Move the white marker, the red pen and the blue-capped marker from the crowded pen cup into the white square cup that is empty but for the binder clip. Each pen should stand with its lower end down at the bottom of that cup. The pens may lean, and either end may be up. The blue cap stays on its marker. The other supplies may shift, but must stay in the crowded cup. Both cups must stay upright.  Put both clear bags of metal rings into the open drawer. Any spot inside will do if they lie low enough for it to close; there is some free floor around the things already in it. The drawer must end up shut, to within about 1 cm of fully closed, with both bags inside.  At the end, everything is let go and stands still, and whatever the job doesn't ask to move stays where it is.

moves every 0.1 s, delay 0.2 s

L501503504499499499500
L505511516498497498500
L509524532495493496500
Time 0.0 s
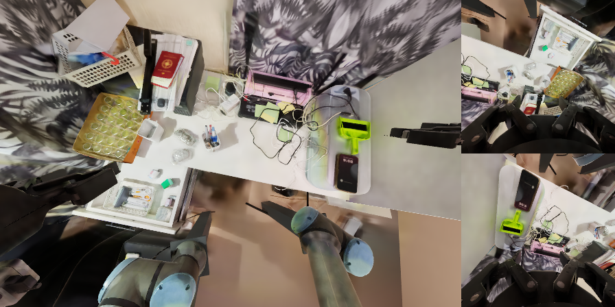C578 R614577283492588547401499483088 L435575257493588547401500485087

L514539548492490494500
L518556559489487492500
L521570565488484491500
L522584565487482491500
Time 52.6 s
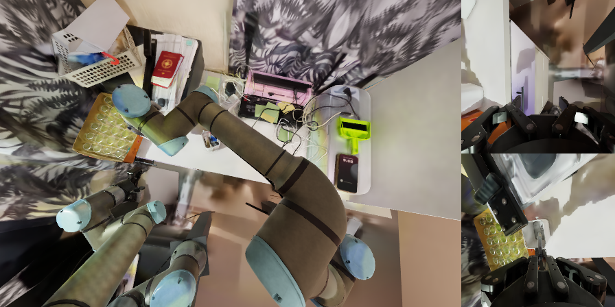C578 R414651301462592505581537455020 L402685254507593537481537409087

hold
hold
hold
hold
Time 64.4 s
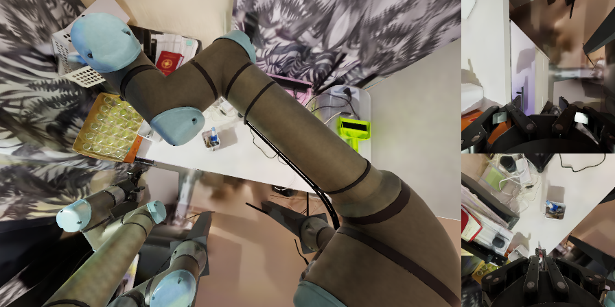C578 R451622299490599503549508413009 L402685254507593537481537409087

R461518508516481504492
R453520507519478504492
R450519504520477505492
R452517501521478504492
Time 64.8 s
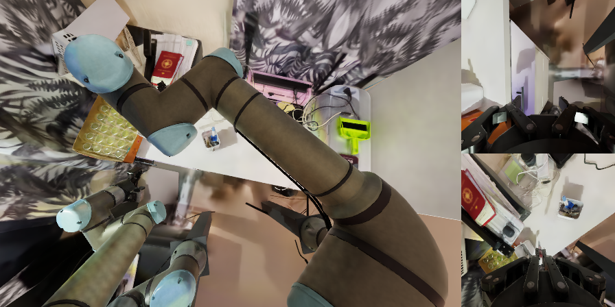C578 R440625302484597516562522424009 L402685254507593537481537409087

R458514498519480503492
R467511496516485502492
R479507497510490501492
R490505498505496500492
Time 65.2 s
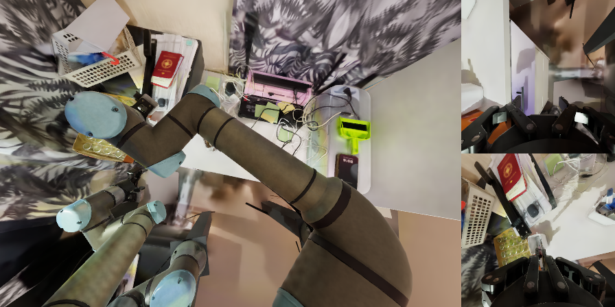C578 R424630302472590533576542451009 L402685254507593537481537409087

R498504499
R500503499
R500502500
hold
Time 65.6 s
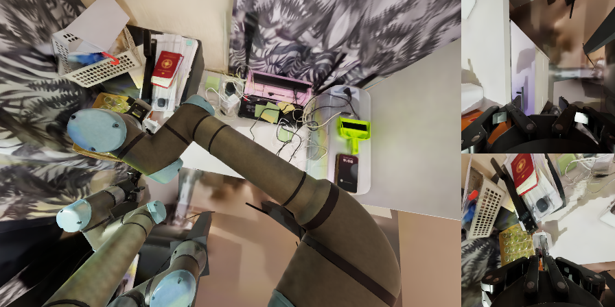C578 R420631301469587538579545459009 L402685254507593537481537409087

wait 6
R499506501
R498512502499499501492
R497516503
R498518503
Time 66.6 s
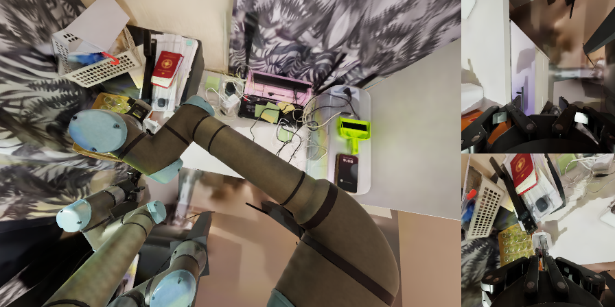C578 R420632302469587538579545459009 L402685254507593537481537409087

R498518503
R498518503
R498517504
R499516503
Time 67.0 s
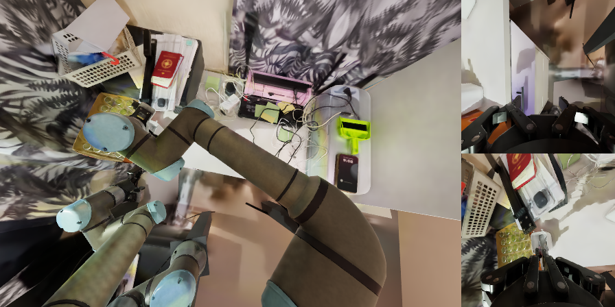C578 R419638303468587537579546459009 L402685254507593537481537409087

R499516504
R499516503500499500492
R498517504
R498516504
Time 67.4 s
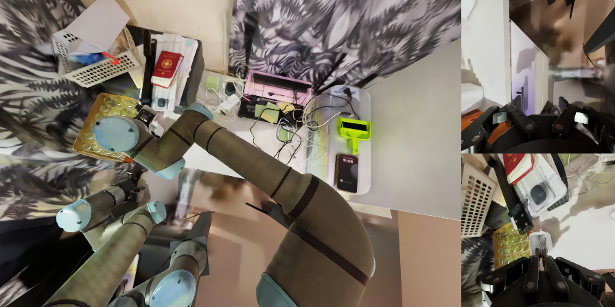C578 R418643303469588537579546459009 L402685254507593537481537409087

R498518504
R498516504
R498515504
R498514504
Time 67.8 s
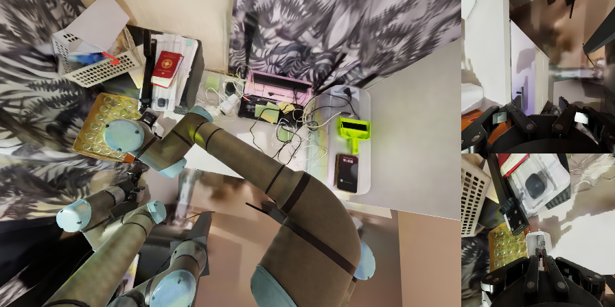C578 R417649304468588537579546460009 L402685254507593537481537409087

R499509502
R499503501
R500499501500499500520
R500500501500499500520
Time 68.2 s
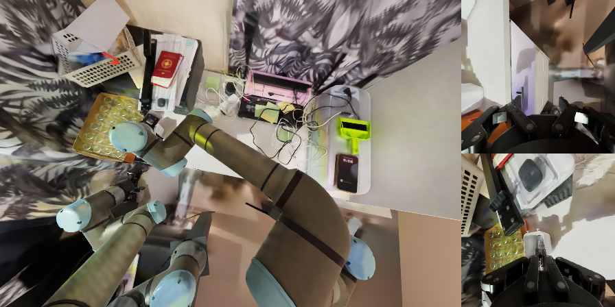C578 R416654305468588537579546460009 L402685254507593537481537409087

R500500501500499500520
R501500501500500500510
hold
hold
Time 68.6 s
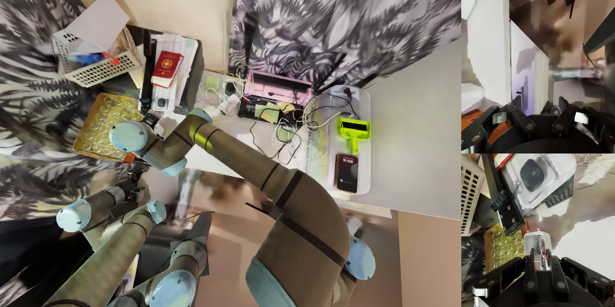C578 R416653305468587536580546460029 L402685254507593537481537409087

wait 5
R501494498
R503488496
R505484494
R505484494
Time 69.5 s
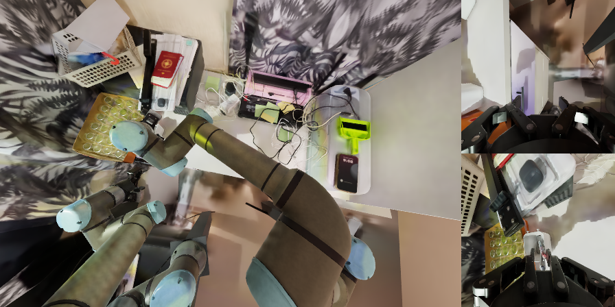C578 R417652305468588536580545460029 L402685254507593537481537409087

R504484493
R504484493
R504484493
R504486495
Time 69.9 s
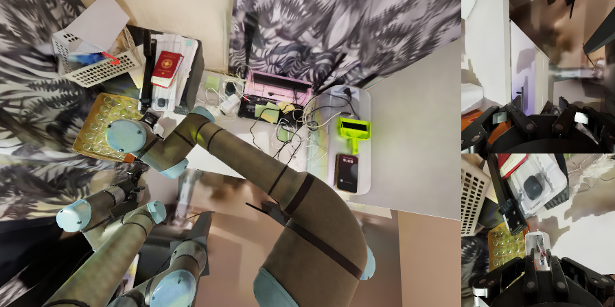C578 R419647303468588536580545460029 L402685254507593537481537409087

R501491497
R500496498
hold
hold
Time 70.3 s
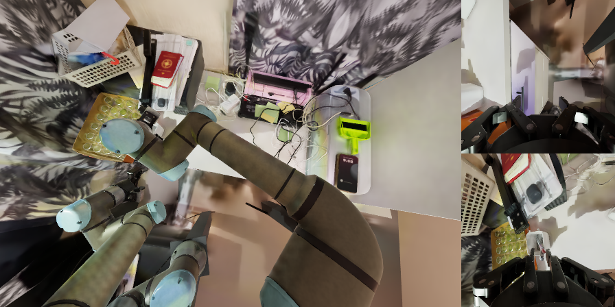C578 R420644302468588536580545460029 L402685254507593537481537409087

hold
R508497501498502500500
R530492505492507498500
R557487507485512495500
R575482506480516494500
R573481501481516494500
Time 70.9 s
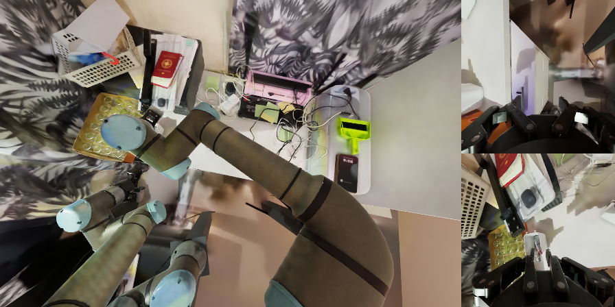C578 R426642303471590532578541454029 L402685254507593537481537409087

R553486498486513496500
R526493499494506498500
R507499500
hold
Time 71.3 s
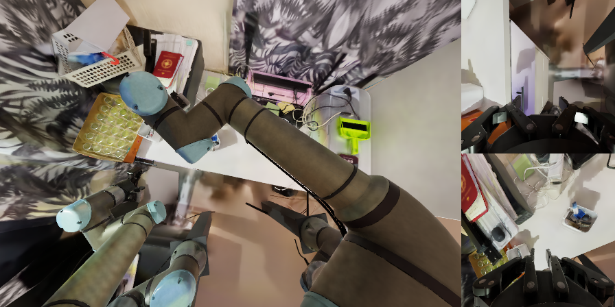C578 R450636303483597517570524433029 L402685254507593537481537409087

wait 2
R502501501499501500500
R507505505495504499500
R515511511490509497500
R522517517485514496500
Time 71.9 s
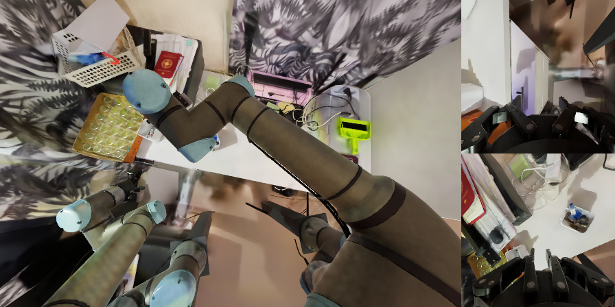C578 R451636304483597515570523432029 L402685254507593537481537409087

R529521519482518494500
R535521519479522493500
R540520518477524492500
R544517517475526492500
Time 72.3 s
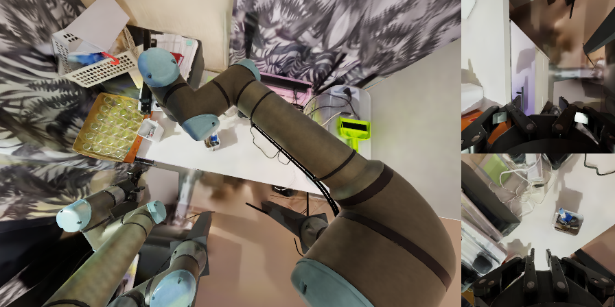C578 R459642309490599500557506418029 L402685254507593537481537409087

R544514515475527491500
R543509512476527491500
R540506509477525490500
R537502507479523491500
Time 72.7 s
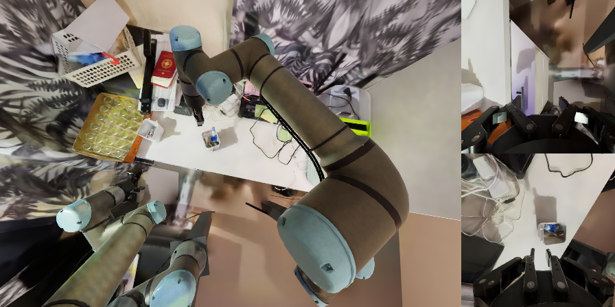C578 R476648315497595469523470407029 L402685254507593537481537409087

R530501505483519492500
R523500503487515494500
R514500502492509496500
R506500502496504498500
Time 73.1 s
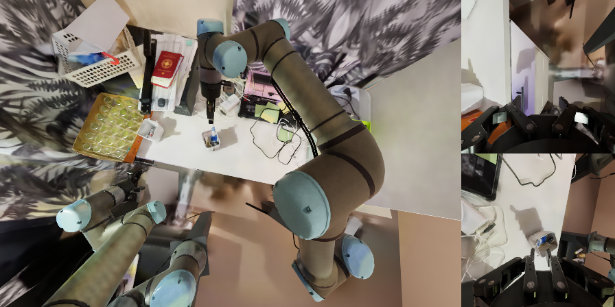C578 R487648317496587451498450413029 L402685254507593537481537409087

hold
hold
hold
hold
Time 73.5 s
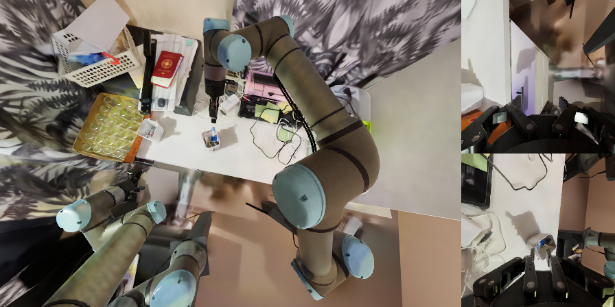C578 R489647318495584446492446416029 L402685254507593537481537409087

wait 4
R499506498498499501500
R499511496496497501500
R498515494494496501500
R498515494495496501500
R497515493495496501500
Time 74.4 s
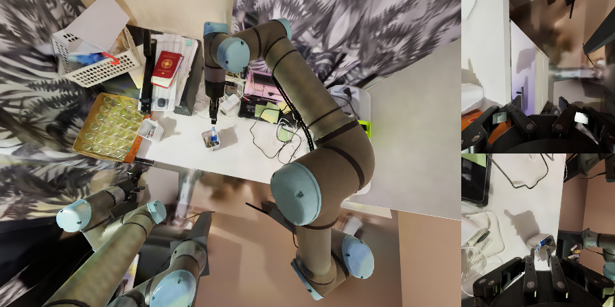C578 R489650317496582444494443418029 L402685254507593537481537409087

R497514491497497500500
R498514490
R499513489
R499511489
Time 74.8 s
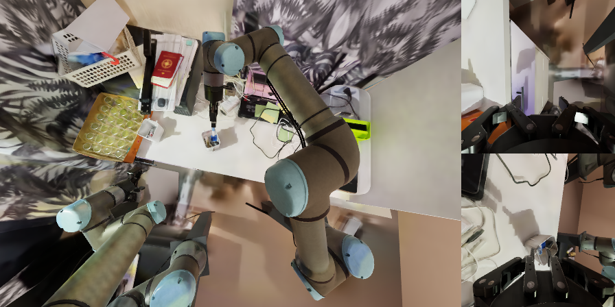C578 R488655315498579439497439421029 L402685254507593537481537409087

R499506492
R499502496
R499498499500500501471
R499498499500500500471
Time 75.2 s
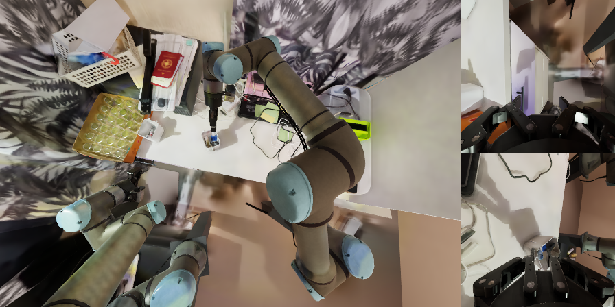C578 R488660312498579439497439421029 L402685254507593537481537409087

R499499499500500500473
R500499500500500500486
R500500500500500500486
R500500500500500500486
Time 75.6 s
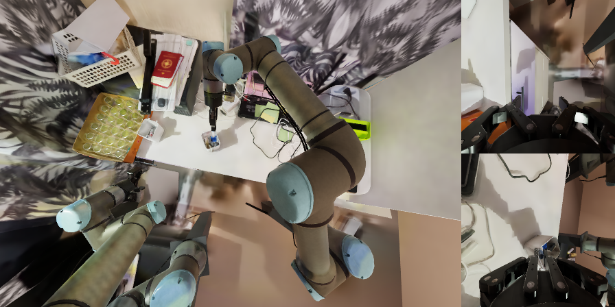C578 R488659311498579439497439421014 L402685254507593537481537409087

hold
hold
hold
hold
